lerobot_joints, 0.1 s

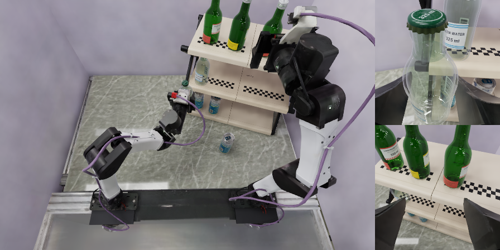R joints 23 86 142 -63 23 2, 312 -244 561, 100 0 -10, 0 -100 0, 85. L joints -48 102 55 61 -33 8, 403 -8 258, 94 -25 21, -26 -97 0, 61. Camera -173 13 949, 51 -3 -86, -2 -100 2
{"right_j1.pos": 22.8, "right_j2.pos": 85.7, "right_j3.pos": 142.3, "right_j4.pos": -62.8, "right_j5.pos": 22.8, "right_j6.pos": 2.3, "right_grip.pos": 99, "left_j1.pos": -48.3, "left_j2.pos": 101.8, "left_j3.pos": 55.0, "left_j4.pos": 61.0, "left_j5.pos": -32.6, "left_j6.pos": 7.5, "left_grip.pos": 71}

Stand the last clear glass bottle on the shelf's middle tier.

{"right_j1.pos": 22.8, "right_j2.pos": 85.7, "right_j3.pos": 142.3, "right_j4.pos": -62.8, "right_j5.pos": 22.8, "right_j6.pos": 2.3, "right_grip.pos": 100, "left_j1.pos": -56.3, "left_j2.pos": 101.4, "left_j3.pos": 68.0, "left_j4.pos": 59.7, "left_j5.pos": -39.4, "left_j6.pos": 11.4, "left_grip.pos": 24}
